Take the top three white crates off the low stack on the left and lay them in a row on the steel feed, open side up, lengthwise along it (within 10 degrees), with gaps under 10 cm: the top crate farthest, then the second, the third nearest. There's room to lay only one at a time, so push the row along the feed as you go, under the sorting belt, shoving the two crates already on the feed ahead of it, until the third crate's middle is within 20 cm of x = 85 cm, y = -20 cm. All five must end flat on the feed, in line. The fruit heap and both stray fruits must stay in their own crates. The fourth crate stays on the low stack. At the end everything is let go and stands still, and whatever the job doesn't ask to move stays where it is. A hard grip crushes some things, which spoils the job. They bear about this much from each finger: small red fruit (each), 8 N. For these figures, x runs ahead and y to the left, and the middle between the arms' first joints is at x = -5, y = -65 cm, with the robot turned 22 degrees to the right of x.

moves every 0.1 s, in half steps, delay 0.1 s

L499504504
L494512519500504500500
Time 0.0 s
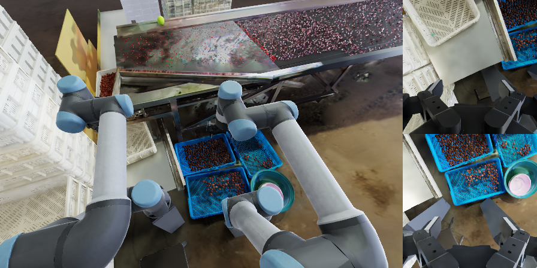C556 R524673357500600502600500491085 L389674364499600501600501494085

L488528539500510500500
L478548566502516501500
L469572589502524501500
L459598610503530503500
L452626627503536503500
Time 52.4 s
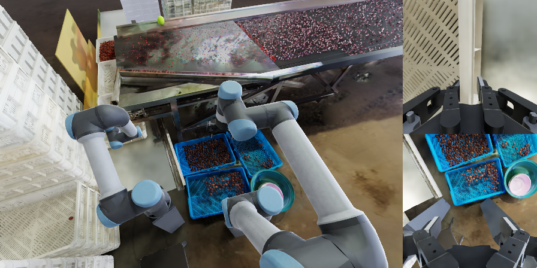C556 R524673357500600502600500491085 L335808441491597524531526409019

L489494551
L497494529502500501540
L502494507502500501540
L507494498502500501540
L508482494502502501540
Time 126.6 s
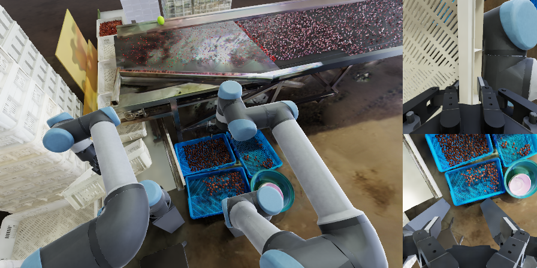C556 R524673357500600502600500491085 L393693317532586461545450426020

L430680496530530520490
L438668487529530522490
L444652479524528521490
L454634474522526521490
L464612472517522520490
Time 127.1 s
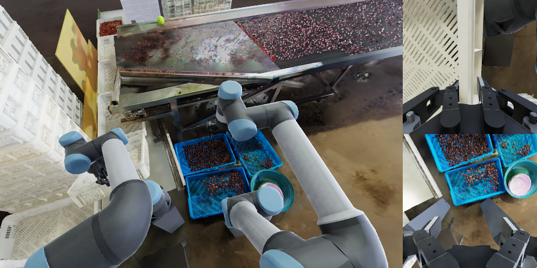C556 R524673357500600502600500491085 L383719317518594471537467413020

L472588474513518516490
L481564479510512513490
L489540485506508508490
L494524492503504505490
L497512495
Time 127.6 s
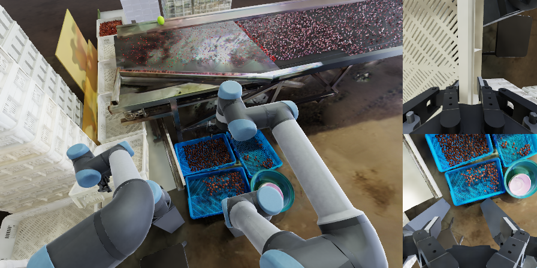C556 R524673357500600502600500491085 L379731314508597477532475409020

L498508496
L500504497
hold
hold
hold
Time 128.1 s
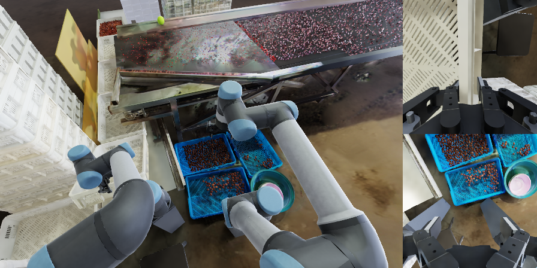C556 R524673357500600502600500491085 L378732313507597477532476408020

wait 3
L499512502503500500490
L499524502507500501490
L499536502509500502490
L500542500510500503490
L500546500510500503490
L502548501512500502490
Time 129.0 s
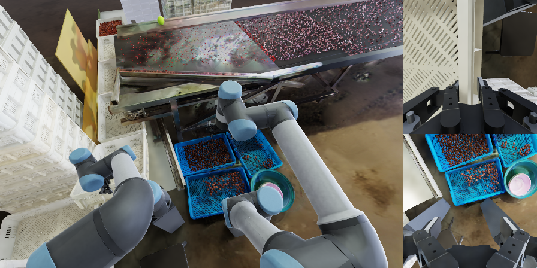C556 R524673357500600502600500491085 L378736313506598480532479407020

L502550501512500502490
L500550503512500502490
L500550503512500502490
L500548503510500503490
L500542503510500503490
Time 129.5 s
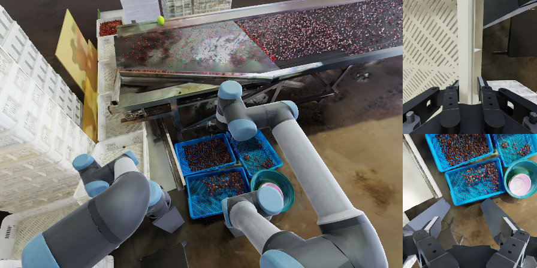C556 R524673357500600502600500491085 L378743314504599486532485406020

L500538503509500502490
L499532504507500501490
L499526504507500501490
L499524507
L499522507
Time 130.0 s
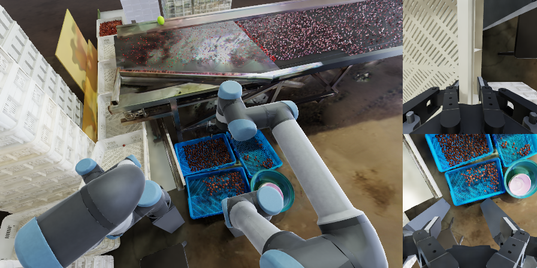C556 R524673357500600502600500491085 L378749314503599490532490406020

L498520509504500501490
L498520509
L498520512504500501490
L496520515
L496520517506500502490
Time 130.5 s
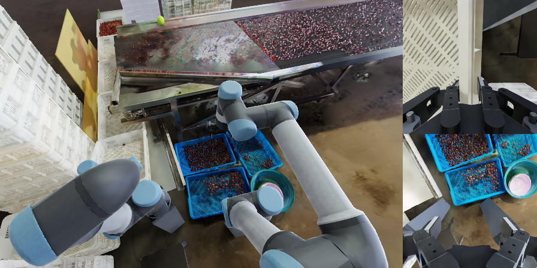C556 R524673357500600502600500491085 L378752315502600492532491406019

L494520519507500501490
L493522523509500502490
L492522525509500502490
L492522528509500502490
L491522529507500501490
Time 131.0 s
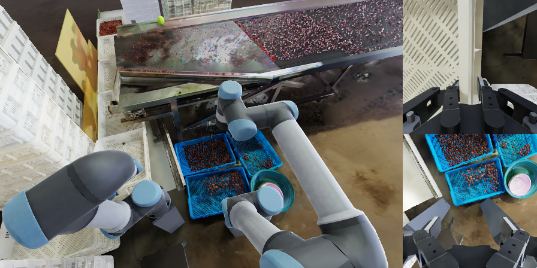C556 R524673357500600502600500491085 L377755316502600494532494405019

L491524529507500501490
L490524531506500502490
L491524532507500504490
L491524532507500504490
L491524532509500502490
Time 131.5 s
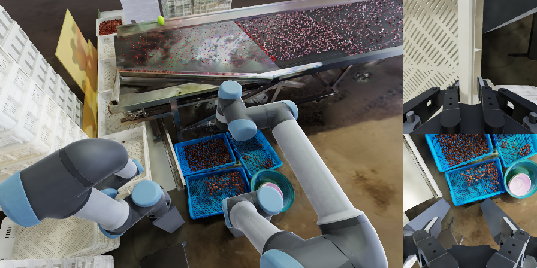C556 R524673357500600502600500491085 L376759319501600496532496405019

L491526532509500502490
L490526533509500502490
L490526533509500502490
L490526533509500502490
L491528532509500502490
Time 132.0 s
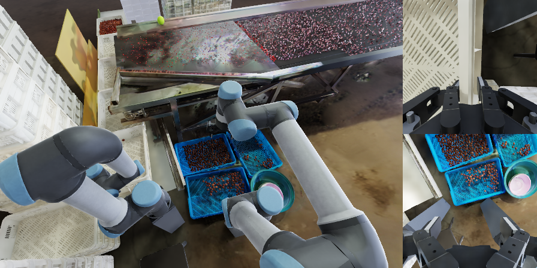C556 R524673357500600502600500491085 L375763322500600499532500405019

L490530531509500502490
L490532531509502502490
L490536531509502502490
L491538532509502502490
L491540532510500503490
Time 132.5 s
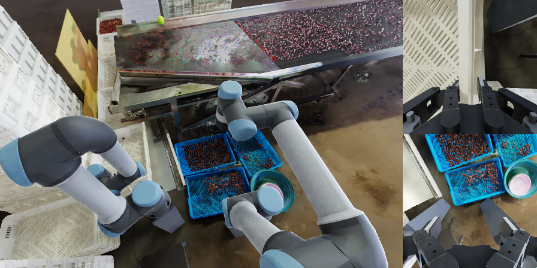C556 R524673357500600502600500491085 L374768325499600503532503405019

L491542532510500503490
L491536529510500503490
L491538529510500503490
L489538528510500503490
L491534526510500503490
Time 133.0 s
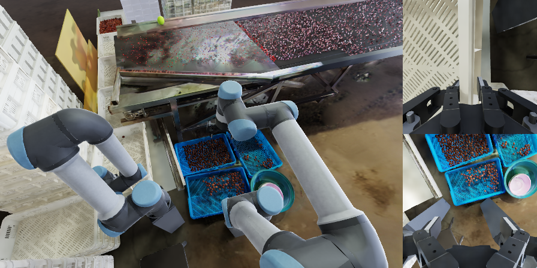C556 R524673357500600502600500491085 L373774328498600506532506405019

L489536528510500503490
L490536531510500503490
L489528528509500502490
L488530532509500502490
L489530535509500502490
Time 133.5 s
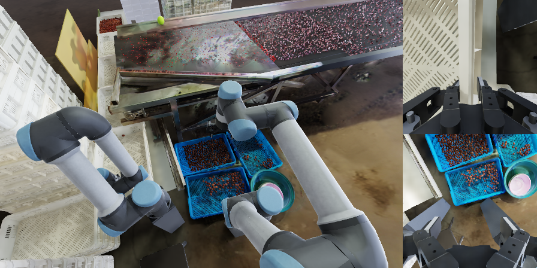C556 R524673357500600502600500491085 L373780330497599510532510406019

L490526531506500502490
L489526535507500504490
L488528539507500504490
L489522535506502502490
L486524538507502501490
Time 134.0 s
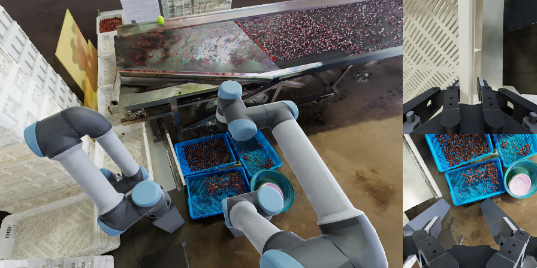C556 R524673357500600502600500491085 L372784333496599512532513406019

L486524541507502501490
L487520537507500501490
L486522541506500502490
L487522544507500504490
L487526546507500504490
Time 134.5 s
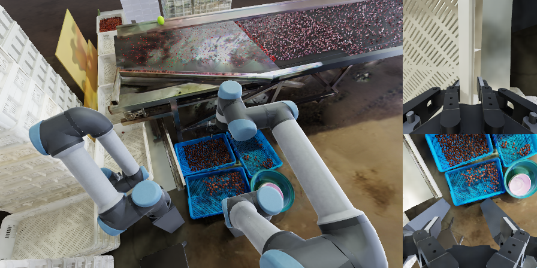C556 R524673357500600502600500491085 L370787337495599514532514406019

L484526550509500502490
L483528551509500502490
L483528551509500502490
L483528551509500502490
L484528552507500504490
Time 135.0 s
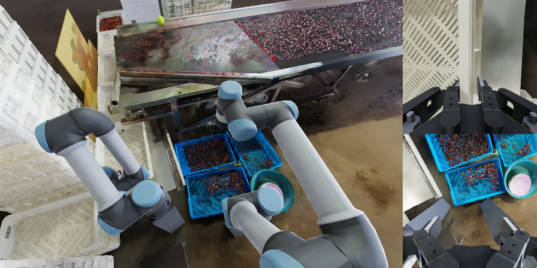C556 R524673357500600502600500491085 L368791342494599516532517407019

L484526552506500502490
L483524554506502502490
L482520555506502502490
L482520555506502502490
L483518557506500502490
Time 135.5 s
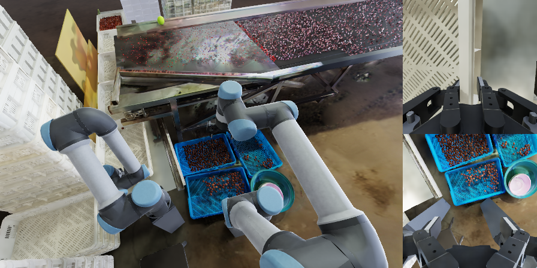C556 R524673357500600502600500491085 L366795349493598518531519407019

L483518557506500502490
L483518557
L483518554
L483518554504500501490
L483518554
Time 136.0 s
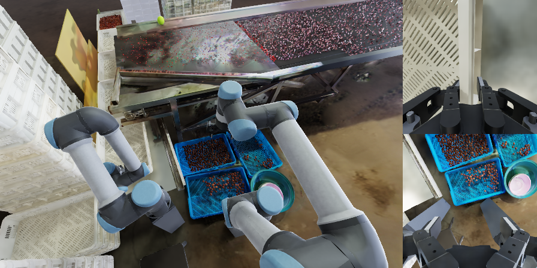C556 R524673357500600502600500491085 L364798355493598520531521407019

L483518557506500500490
L483516557
L483516557
L483516557506500502490
L483516557
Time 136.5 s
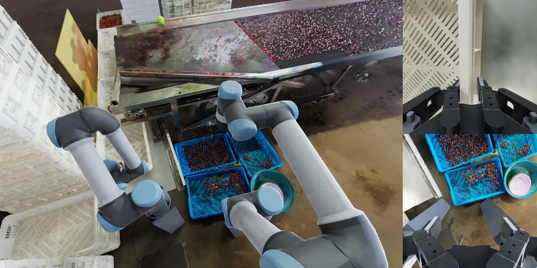C556 R524673357500600502600500491085 L362800362493597521531523408019

L485516555
L485516555
L483516557504502501490
L483516557
L483516557504502501490
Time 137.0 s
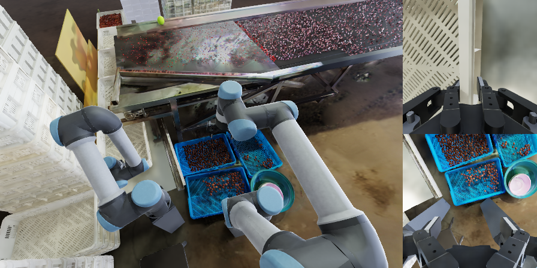C556 R524673357500600502600500491085 L359803369492597523531524408019

L483514557
L483514557506500502490
L483514557
L483514557
L491512535504500501540
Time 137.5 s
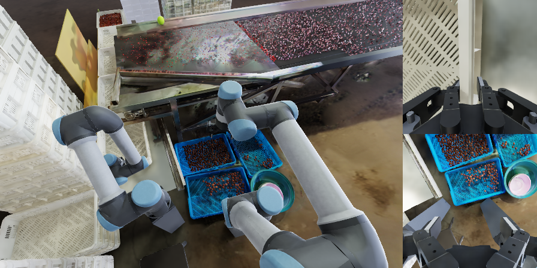C556 R524673357500600502600500491085 L357805375491597524531525408019

L498508514504500501540
L503504503503500500540
L505490497503500500540
L505478494503500500540
L506468490501500498540
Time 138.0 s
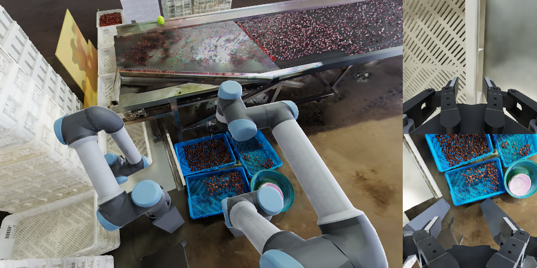C556 R524673357500600502600500491085 L357805378491596526531527409046

L505460488500500500532
L505456488500500500526
L504454485498500499522
L504454485498500499510
L506456484
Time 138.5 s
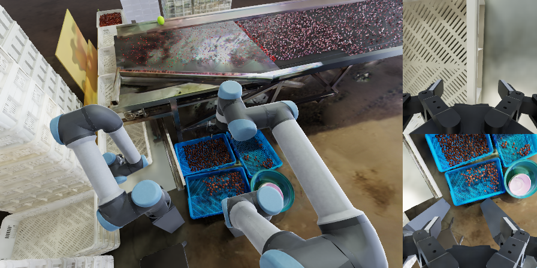C556 R524673357500600502600500491085 L357799376491596526531528409084

L505466488
L503478490
L504488493
L502496494
L502500494
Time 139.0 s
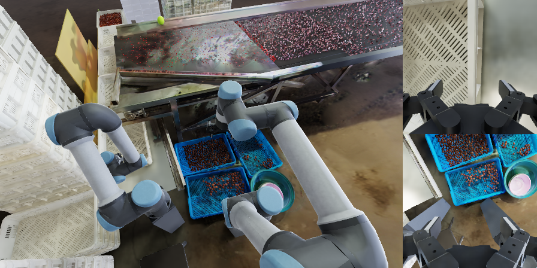C556 R524673357500600502600500491085 L357794375491596526531528409085

L503502497
L503502497
hold
L501488496504500501500
L502452488515500504500
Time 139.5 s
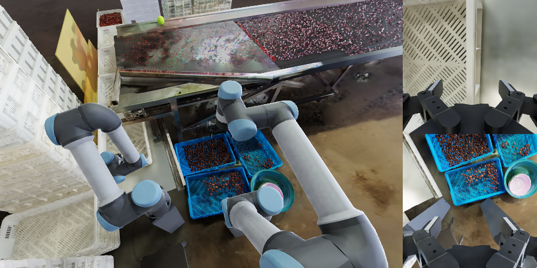C556 R524673357500600502600500491085 L358795375491596526531527409085

L505406478528500508500
L510366467539500512500
L514346459542500515500
L514362462538500514500
L511398472528500511500
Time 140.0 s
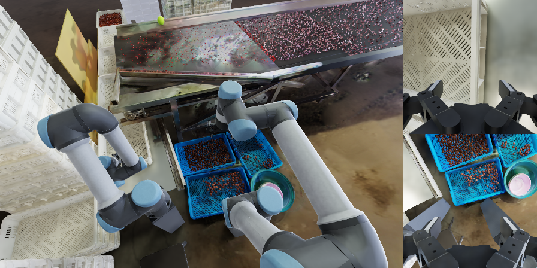C556 R524673357500600502600500491085 L359781371488591538529540413085

L507436482518500507500
L502464491509500505500
L500482497
L500492500
L499496502
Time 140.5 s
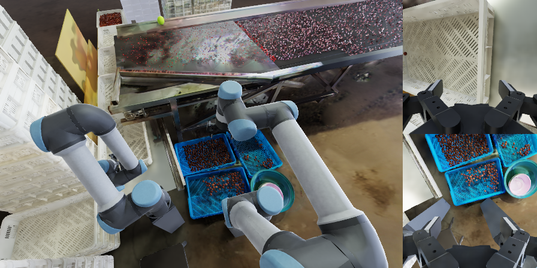C556 R524673357500600502600500491085 L360771368484587547528549418085

hold
hold
hold
hold
hold
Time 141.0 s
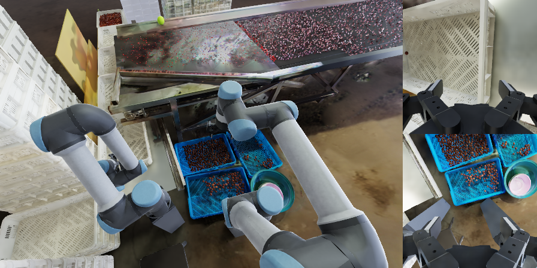C556 R524673357500600502600500491085 L360770368484587547528550418085

hold
hold
hold
hold
hold
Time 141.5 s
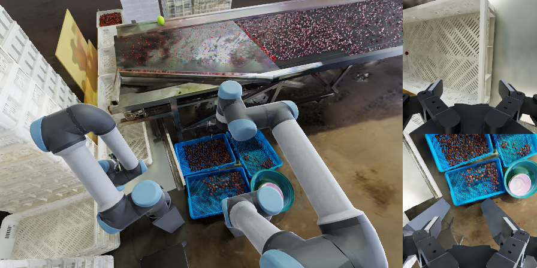C556 R524673357500600502600500491085 L360770368484587547527550418085

hold
hold
hold
hold
hold
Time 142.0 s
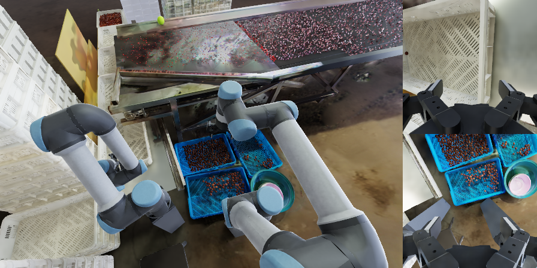C556 R524673357500600502600500491085 L360771368484587547528550418085

done
